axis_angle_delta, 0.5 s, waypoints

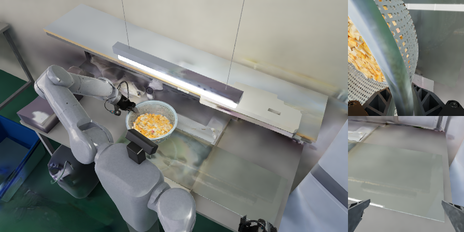R 256 -407 165, 76 28 -58, 36 -93 2, 82. L 388 382 134, 43 -43 -79, -8 86 -51, 16. Camera -257 -386 1325, 49 39 -78, 62 -78 0

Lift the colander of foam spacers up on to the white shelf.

left position: -10.2 11.2 9.5; rotation: 0.06 -0.05 1.00 22.4; gripper: 0.0
